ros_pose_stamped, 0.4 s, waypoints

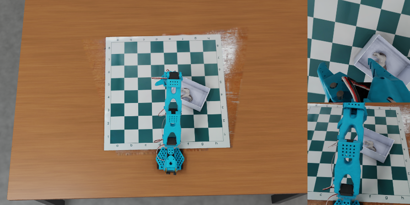R 275 6 108, 23 1 -97, 24 -97 4, 67. Camera -345 58 1629, 33 1 -94, 2 -100 0
pose: {position: {x: 0.2750, y: 0.0065, z: 0.1078}, orientation: {x: 0.986, y: 0.120, z: 0.117, w: 0.008}}
gripper: {position: 0.0672}

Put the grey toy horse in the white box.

finished: true
